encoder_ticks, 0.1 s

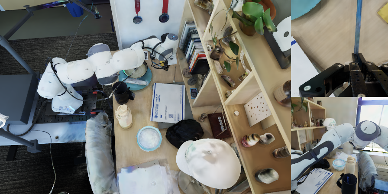R joints -14 59 43 -74 -42 117 74, 713 199 76, -1 1 -100, 66 75 0, 7. Camera 474 -630 1266, 4 45 -89, 100 -9 0
1893,2724,2541,1206,1570,3377,2892,7

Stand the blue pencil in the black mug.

1893,2722,2541,1205,1570,3380,2894,0
